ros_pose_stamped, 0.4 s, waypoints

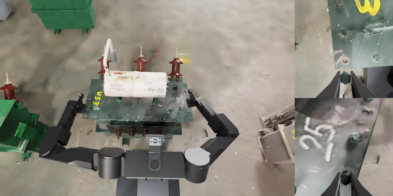R 536 -317 7, 35 16 -92, 34 -94 -4, 15. L 403 522 89, 18 1 -98, -8 -100 -3, 15. Camera -93 44 1251, 47 -1 -88, 2 -100 2
right_pose: {position: {x: 0.5360, y: -0.3174, z: 0.0068}, orientation: {x: -0.966, y: -0.168, z: -0.188, w: 0.051}}
right_gripper: {position: 0.0148}
left_pose: {position: {x: 0.4030, y: 0.5220, z: 0.0893}, orientation: {x: -0.995, y: 0.040, z: -0.088, w: 0.009}}
left_gripper: {position: 0.0149}

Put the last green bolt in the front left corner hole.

right_pose: {position: {x: 0.5362, y: -0.3201, z: 0.0099}, orientation: {x: -0.966, y: -0.167, z: -0.190, w: 0.052}}
right_gripper: {position: 0.0000}
left_pose: {position: {x: 0.4032, y: 0.5213, z: 0.0691}, orientation: {x: -0.995, y: 0.042, z: -0.090, w: 0.007}}
left_gripper: {position: 0.0000}
